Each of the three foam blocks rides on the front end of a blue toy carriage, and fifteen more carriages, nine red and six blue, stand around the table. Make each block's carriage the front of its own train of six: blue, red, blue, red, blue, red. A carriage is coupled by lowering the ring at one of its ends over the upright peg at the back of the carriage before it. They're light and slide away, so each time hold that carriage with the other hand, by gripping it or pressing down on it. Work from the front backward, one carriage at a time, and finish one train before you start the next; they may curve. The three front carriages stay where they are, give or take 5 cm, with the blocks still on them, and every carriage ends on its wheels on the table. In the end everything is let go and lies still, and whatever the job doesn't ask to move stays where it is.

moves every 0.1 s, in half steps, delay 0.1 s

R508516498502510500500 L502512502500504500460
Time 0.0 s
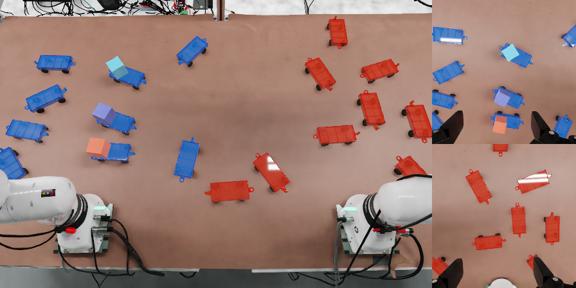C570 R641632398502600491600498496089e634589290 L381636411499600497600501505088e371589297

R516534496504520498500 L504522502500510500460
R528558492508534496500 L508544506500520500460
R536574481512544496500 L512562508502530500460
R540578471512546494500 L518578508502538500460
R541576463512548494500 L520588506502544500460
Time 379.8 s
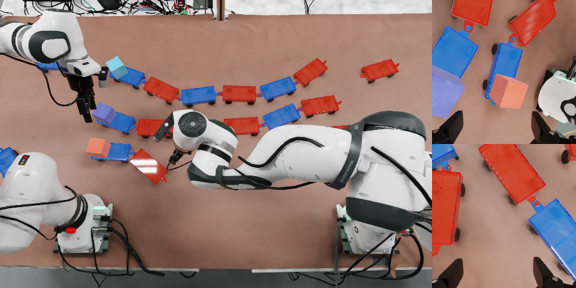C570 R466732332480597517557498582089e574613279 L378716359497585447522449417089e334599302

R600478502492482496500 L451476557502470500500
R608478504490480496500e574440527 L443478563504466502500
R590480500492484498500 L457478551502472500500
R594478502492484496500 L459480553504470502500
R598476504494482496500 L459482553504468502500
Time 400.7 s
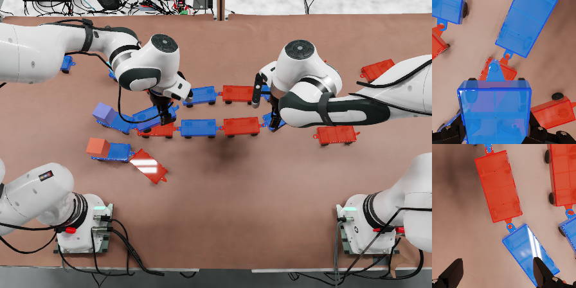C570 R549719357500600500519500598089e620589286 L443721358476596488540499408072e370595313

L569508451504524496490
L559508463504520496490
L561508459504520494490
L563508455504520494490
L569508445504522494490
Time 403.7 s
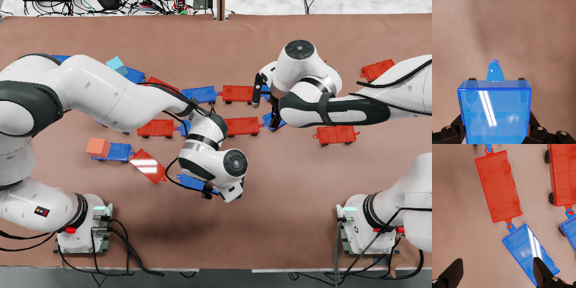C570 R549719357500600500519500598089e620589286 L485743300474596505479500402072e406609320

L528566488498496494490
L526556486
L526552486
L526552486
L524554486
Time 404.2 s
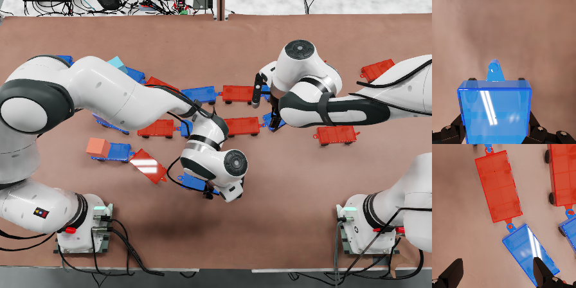C570 R549719357500600500519500598089e620589286 L485748300474597504480499402072e408613322

L524556486
L522558484
L522552484
L522546484e530534511
L522542484
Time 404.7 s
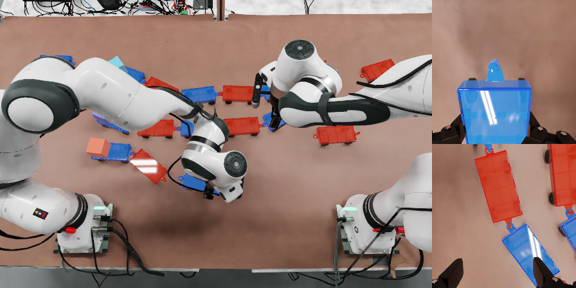C570 R549719357500600500519500598089e620589286 L485751300474597504480499402072e409614323

L522538486
L520536484
L520536484
L520536486
L518536486
L518536486
L518536484
L518536484
L518536484
L518536484
L518536484
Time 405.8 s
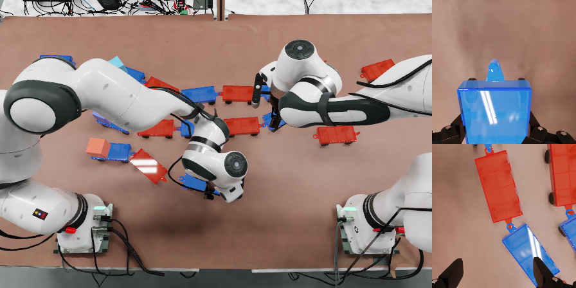C570 R549719357500600500519500598089e620589286 L486752300475597504480499402072e411615323

L516532486
L512524488
L508514494
L506506502
L504502504
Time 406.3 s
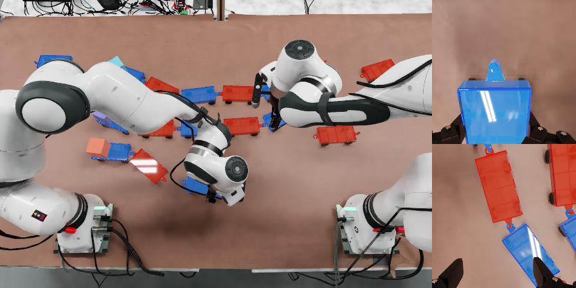C570 R549719357500600500519500598089e620589286 L488756298476597504481499402072e413618324

L502500504
hold
hold
hold
L498500498500500500517
L498500498500500500517
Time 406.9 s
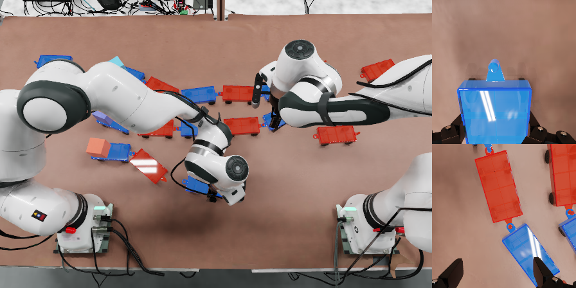C570 R549719357500600500519500598089e620589286 L488756298477597504481500402072e413618324

L498500498500500500517
L498500498500500500514
hold
hold
hold
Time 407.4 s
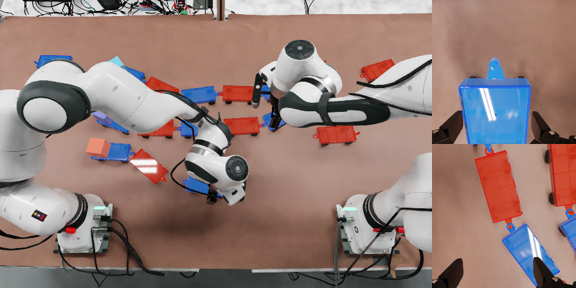C570 R549719357500600500519500598089e620589286 L488756298477597504481500402089e413618324

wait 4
L498488498
L498474498
L498444498
L496418502
L472402514502492506500
L448394527504486512500
L433398531506484514500
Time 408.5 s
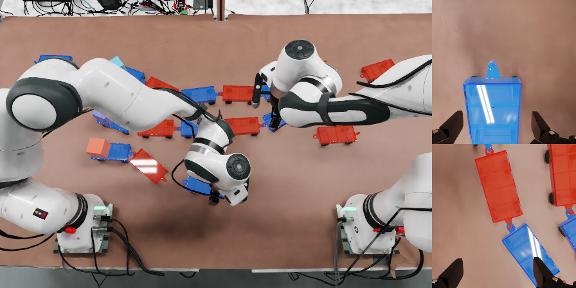C570 R549719357500600500519500598089e620589286 L490748297478598503483499401089e409615324

L413418535506478516460
L397436538506474518460
L399452534506474518460
L393462534504470520460
L391468532504466520460
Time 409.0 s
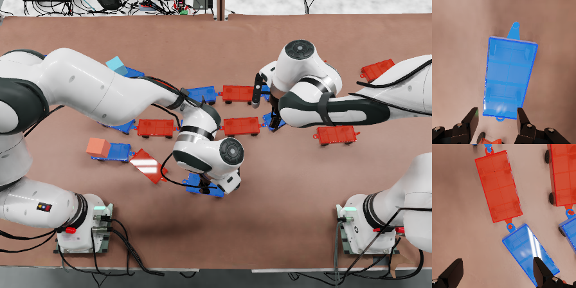C570 R549719357500600500519500598089e620589286 L477737303470595501499501400048e399605320

L402472528504468518460
R492502492 L400474528504466518468
R484506484 L398476528502464520484
R482508480 L408476526502468518491
R469514469 L404476528502468520500e471456436
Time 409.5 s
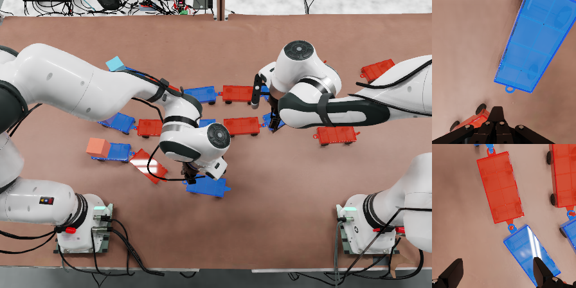C570 R547719355500600500518500598089e620589285 L462735309462592494519502402000e391600316

R457520459 L400476528500464520500e473456432
R457522459 L410476524502468518500
R449530451 L412478527502470518500
R443536449 L414478525500472516500
R435538445 L414478523498470516500
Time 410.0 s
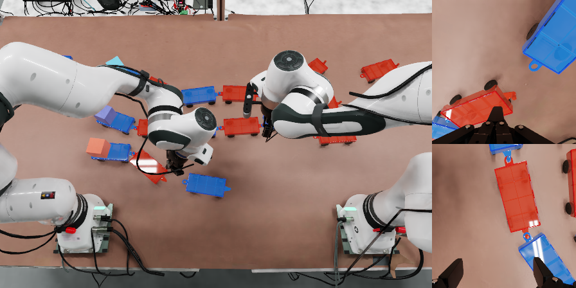C570 R539720346500600499518501598089e618589284 L447734314456589486538504407000e386597312

R447534461 L432480515498476514500
R445534461 L432478515498476514500
R439532459 L430478513496476514500
R431532453 L422478517496472514500
R439528465 L434480515496476512500
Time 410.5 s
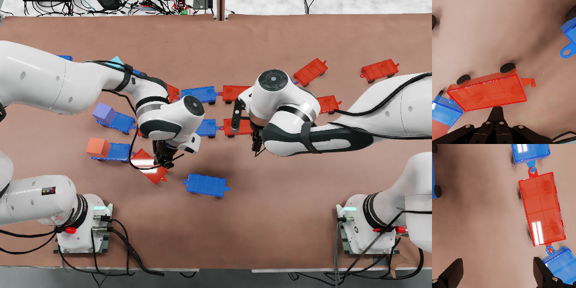C570 R530724335500600499518501598089e612590283 L436734318453585477551506414000e383595310

R437530463 L432480517496476512500
R433532461 L430478517494474512500
R427532455 L424478519492472514500
R439530465 L438480515492478510500
R435530463 L452492509494482506500
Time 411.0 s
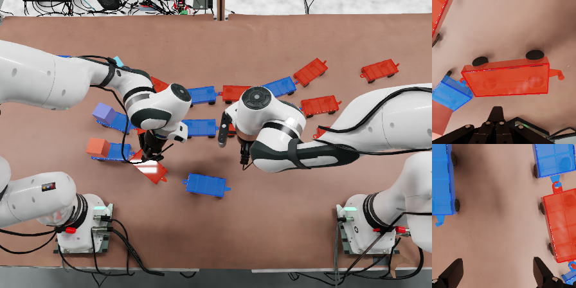C570 R520726324500600499518501598089e606592282 L424733323451581469564509423000e380594308

R433530459 L466502501494488504500
R425530451 L472510498494490504500
R437528463 L480508496494492502500
R433530461 L490514496496494502500
R431532459 L498520494
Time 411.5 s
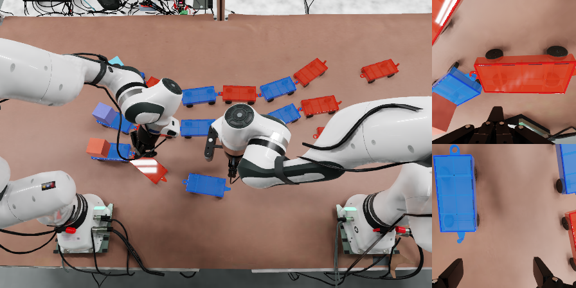C570 R510729316500600499518501598089e600594280 L419735324451580465568509427000e379594309

R425532451 L504526494
R437530461 L506524494
R435532459 L506518494
R433534457 L506512496
R431534455 L504506500
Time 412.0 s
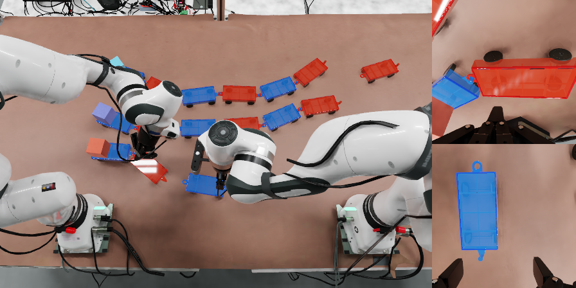C570 R499731305500600500518500598089e593598278 L419738323451579464568509427000e379596313

R439534459 L504502502
R453544471 L504502504
R466550485e454532509 L504502504
R474552492e458530511 L504502504
R478550498 L504502502
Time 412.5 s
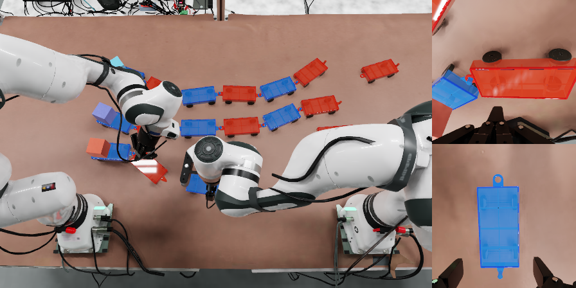C570 R492736297500600499518501598089e587602277 L419738323451579463568509427000e379596313

R480544506 L504502502
R484538510 L504500502
R486536512 L504500502
R486536512 L504500502
R488536510 L504500502
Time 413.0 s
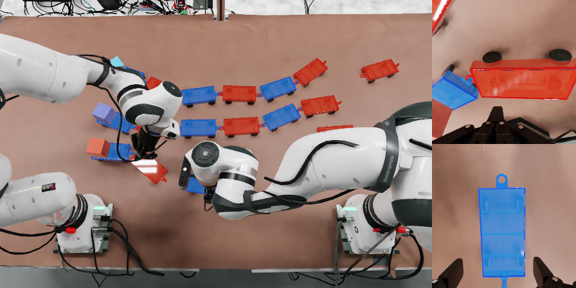C570 R491741297501600499518500598089e583604277 L419738323451579463568509427000e379596313

R488536510 L504500502
R488530510 L504500502
R488524510 L504498502
R488520508 L504498500
R488518508
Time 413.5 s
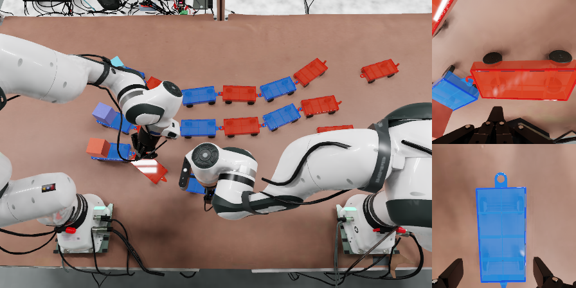C570 R491743297501600500518500598089e582605277 L419738323451579464568509428000e379596313

R492516508
R494514508
R494512506
R494510506
R494510506
R496510506
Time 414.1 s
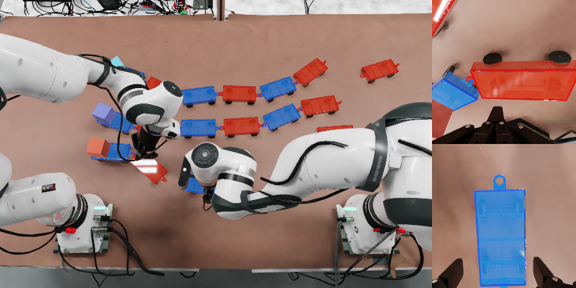C570 R490744297500600500519500598089e581606278 L419738323451579464568509428000e379596313

R496510506
R496508504
R496508504
R496508504
R498508506
R498508506
R498508506
R498506504
R498504504
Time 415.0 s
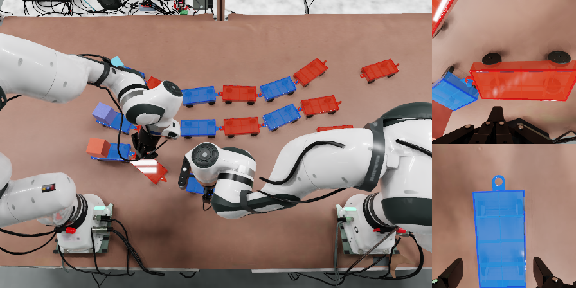C570 R490745298500600499519500598089e581606278 L420738323451579463568509428000e379596314

R498504504
R498504504
R498504504
R500504504
hold
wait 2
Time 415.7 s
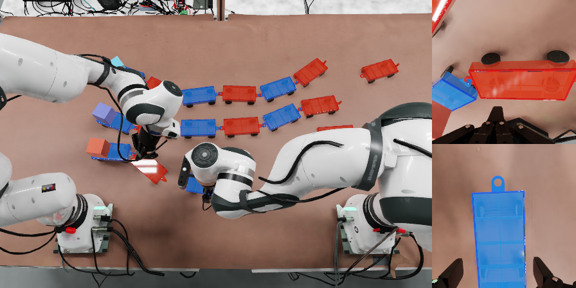C570 R489745298500600499520501598089e580606278 L420738323451579463568508428000e379596314

hold
hold
hold
hold
R504504500500498500500 L500510502
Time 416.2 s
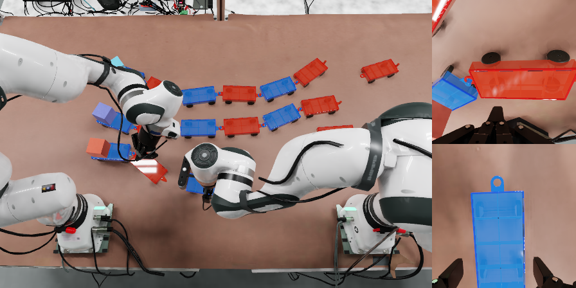C570 R489745298500600500519500598089e580607278 L419738323451579463568508428000e379596314

R508508502500494500500 L500520502
R508514502 L500528502
R508520502 L502536500
R508524500 L504540502
R508526500 L506544506
R508530500 L508544510506502498500
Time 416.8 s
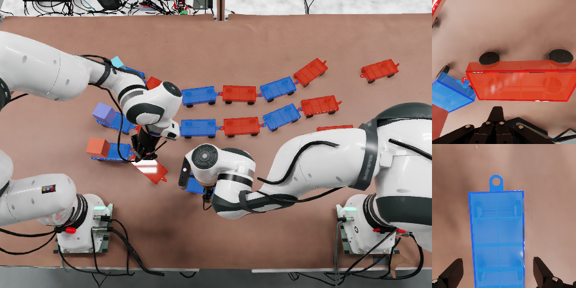C570 R490748298500600501519499598089e579608279 L418741322451577460569506428000e379598317

R508532500 L508544510508502498500
R508536500 L508540510508502500500
R506538500 L508538510508502500500
R506530500 L508536510508502500500
R504524500 L510534510508502498500
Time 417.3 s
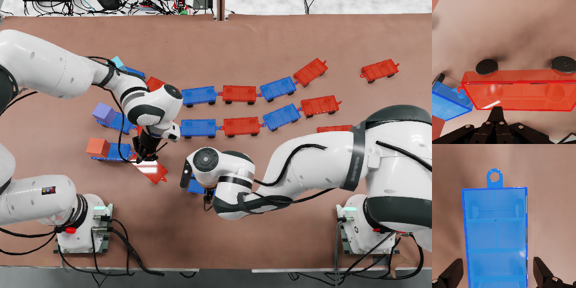C570 R490754298500600501519499598089e577610279 L418745322451577459569506428000e379601322

R504512500 L508532508510502498500
R502504500 L508528510510502500500
L506524510510502500500
L506522510510502500500
R502498500498496500460 L506522510510502500500
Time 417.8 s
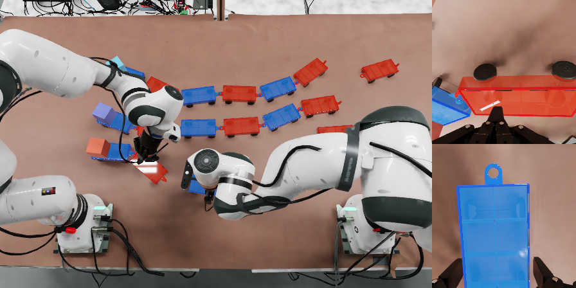C570 R490756299500600501519499598089e575611279 L419747322451577459569505428000e379602323

R502498500498496500460 L506522510510502500500
R502498498498496500460 L506522510510502500500
R502500498498496500460 L506522510510502500500
R502500498498496500460 L506522510510502500500
R502500498498498500460 L506522510508502498500
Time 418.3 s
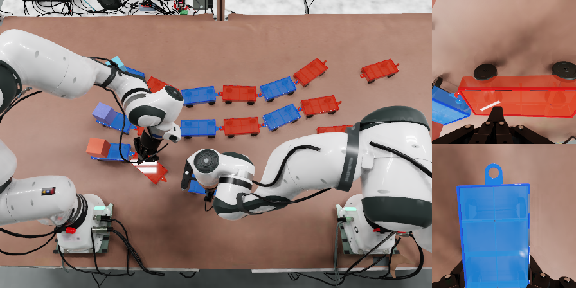C570 R490756299500600501518499598072e575611279 L419747322450577460569507428000e379602323

L506522510506502498500
L506522510506500498500
L506522510506500498500
L506522510506500498500
R502482498 L506522510506500498500
R502466500 L506522510506500498500
R502440500 L506522510506500498500
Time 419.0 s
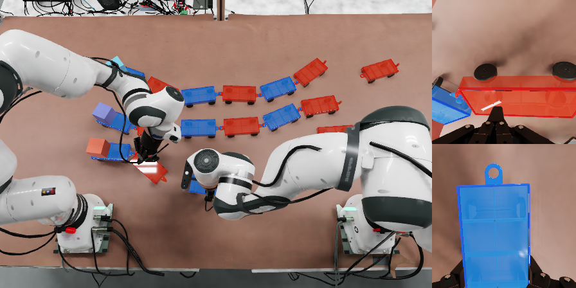C570 R490756299500600501517499599072e576610279 L419747322450577460569507428000e380602323

R504414498 L506522510506500498500
R502394498 L506522510506500498500
R500384498 L506522510506500498500
R498388500 L506522510506502498500
R478406502500502498490 L506522510506502498500
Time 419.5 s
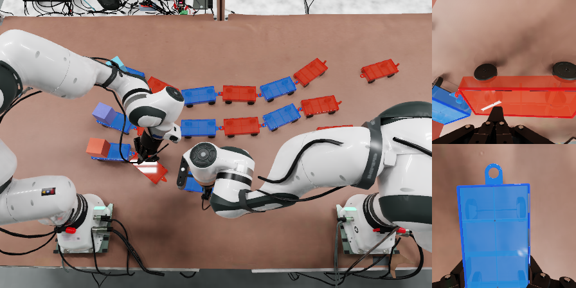C570 R487740298499600500517501599072e581606279 L419747322450577460569507428000e380602323

R456424503500504498490 L506522510506500498500
R448446505 L506522510506500496500
R438486503502506498490 L506522510506500496500
R434522503502508496490 L506522510506500496500
R434546501502510496490 L506522510506500496500
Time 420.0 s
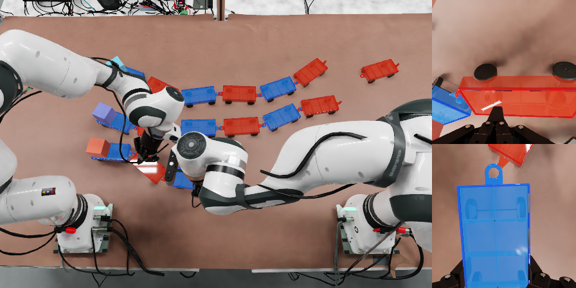C570 R479730299498600499516501599072e582606279 L419747322450577460569507428000e380602323

R448546499502508496490 L506522510506500496500
R464548495502508496490 L506522510506500496500
R478542492500508496490 L506522510506500496500
R486534492500508498490e478524504 L506522510506500496500
R488528492500508500490 L506522510506500496500
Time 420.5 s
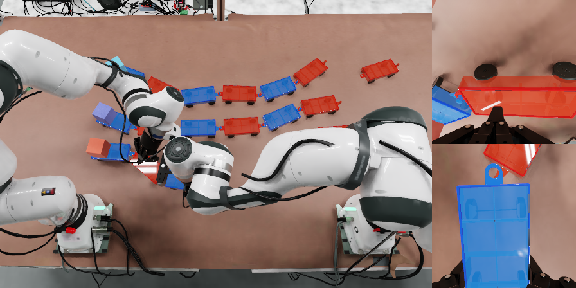C570 R473739300500600500518500598072e574612279 L419747322450577460569507428000e380602323

R488522494500506500490 L506522510506500496500
R490514498502506500490 L506522510506500496500
R490514500502506500490 L506522510506500496500
R490514500502506500490 L506522510506500496500
R492518500502506502490 L506522510506500496500
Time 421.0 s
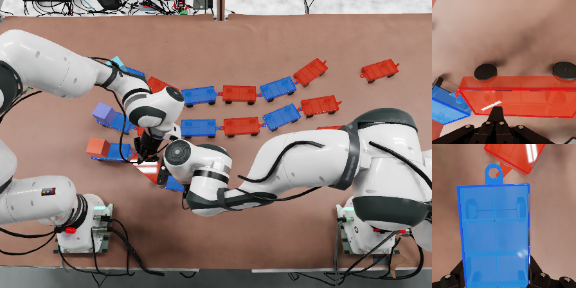C570 R473743299501600499518501598072e572614280 L419747322450577460569507428000e380602323

R492520500502506502490 L506522510506500496500
R492516500502506500490 L506522510506500496500
R494510500502506500490 L506522510506500496500
R494504500502506500490 L506522510506500496500
R492500500502506500490 L506522510506500496500
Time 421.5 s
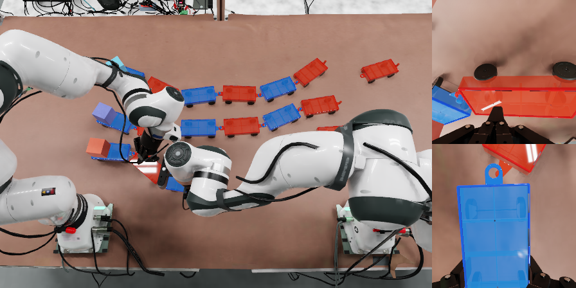C570 R473746299500600499518501598072e571616280 L419747322450577460569507428000e380602323

R492500500502506500490 L506522510506500496500
R492500500502506500490 L506522510506500496500
R494500500502506500490 L506522510506500496500
R494500500502506500490 L506522510506500496500
R496500500 L506522510506500496500
R496500500 L506522510506500496500
L506522510506500496500
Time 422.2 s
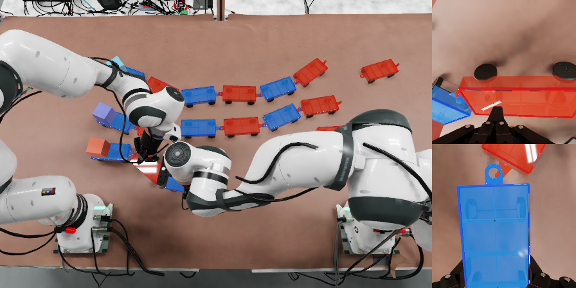C570 R472745299500600499519501598072e571616280 L419747322450577460569507428000e380602323

L506522510506500496500
L506522510506500496500
L506522510506500496500
L506522510506500496500
L506522510506500496500
L506522510506500496500
L506522510506500496500
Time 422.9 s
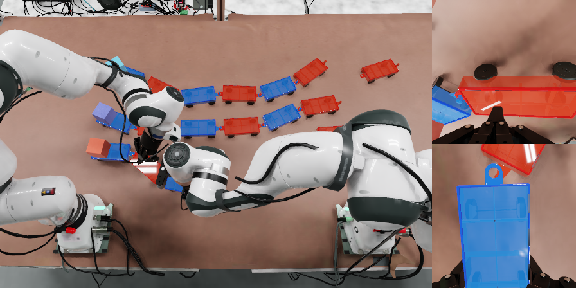C570 R472745299500600500521500598072e571616280 L419747322450577460569507428000e380602323

L506522510506500496500
L506522510506500496500
L506522510506500496500
R500510502 L506522510506500496500
R498520504 L506522510506500496500
R496528504 L506522510506500496500
R496530504 L506522510506500496500
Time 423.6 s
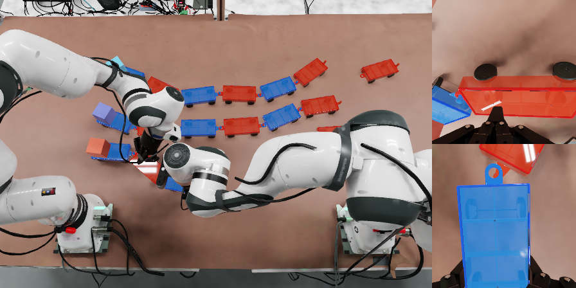C570 R472747299501600500520500598072e571617280 L419747322450577460569507428000e380602323

R494528504 L506522510506500496500
R494522504 L506522510506500496500
R494516504 L506522510506500496500
R494510504 L506522510506500496500
R496506502 L506522510506500496500
